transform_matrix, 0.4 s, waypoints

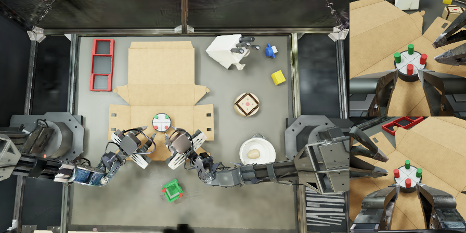R 29 43 72, 61 58 -53, 69 -72 0, 28. L 31 118 72, 63 -57 -53, -66 -75 1, 29. Camera 4 4 860, 10 3 -99, 2 -100 -3
right matrix: 0.384 0.690 0.613 0.029 0.368 -0.724 0.584 0.043 0.847 0.001 -0.532 0.072; gripper: 0.028
left matrix: 0.404 -0.662 0.631 0.031 -0.343 -0.749 -0.567 0.118 0.848 0.012 -0.530 0.072; gripper: 0.029

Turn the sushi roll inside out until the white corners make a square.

right matrix: 0.385 0.691 0.612 0.038 0.361 -0.723 0.589 0.055 0.849 -0.006 -0.528 0.062
left matrix: 0.403 -0.667 0.627 0.039 -0.342 -0.745 -0.573 0.104 0.849 0.017 -0.528 0.061; gripper: 0.027
